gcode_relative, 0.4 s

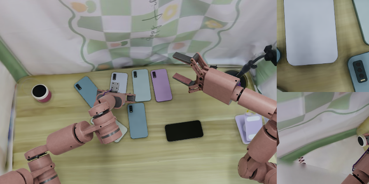R 481 -110 337, 56 78 -28, -32 -10 -94, 79. L 487 75 73, 46 -9 -88, -16 -99 2, 81. Camera 144 -2 1015, 35 0 -94, 0 -100 0

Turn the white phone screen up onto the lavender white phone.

T1 G91 G1 X0.0 Y0.0 Z0.0 A0.0 B0.0 C0.0 S81.4
T2 G91 G1 X8.7 Y14.1 Z-5.0 A0.8 B0.4 C4.3 S81.4
